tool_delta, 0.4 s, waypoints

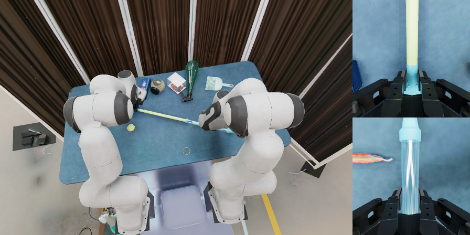R 210 1106 555, -1 100 0, -26 -1 -97, 25. L -283 1105 690, 0 100 -2, -27 -2 -96, 17. Camera 1146, -2 87 49, 100 2 0

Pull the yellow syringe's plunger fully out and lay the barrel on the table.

R498492522500501500475 L490495519502500500483
